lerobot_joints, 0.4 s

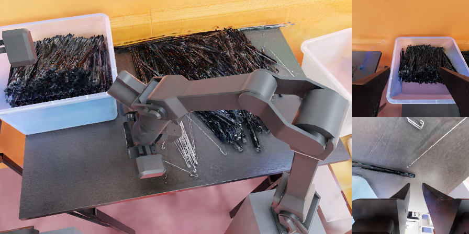R joints 50 101 62 -30 -15 135, 212 52 39, 2 42 -91, -99 -11 -7, 21. L joints 0 71 74 -44 -1 0, 358 273 269, 75 2 -66, 2 -100 -1, 86. Camera -121 -2 708, 52 -8 -85, -18 -98 -1
{"right_j1.pos": 49.9, "right_j2.pos": 101.4, "right_j3.pos": 62.3, "right_j4.pos": -30.5, "right_j5.pos": -15.1, "right_j6.pos": 135.3, "right_grip.pos": 24, "left_j1.pos": 0.0, "left_j2.pos": 71.0, "left_j3.pos": 73.7, "left_j4.pos": -43.7, "left_j5.pos": -1.1, "left_j6.pos": -0.4, "left_grip.pos": 100}

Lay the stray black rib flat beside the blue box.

{"right_j1.pos": 55.4, "right_j2.pos": 104.8, "right_j3.pos": 67.7, "right_j4.pos": -36.7, "right_j5.pos": -2.6, "right_j6.pos": 115.0, "right_grip.pos": 26, "left_j1.pos": 0.0, "left_j2.pos": 71.0, "left_j3.pos": 73.7, "left_j4.pos": -43.7, "left_j5.pos": -1.1, "left_j6.pos": -0.4, "left_grip.pos": 100}
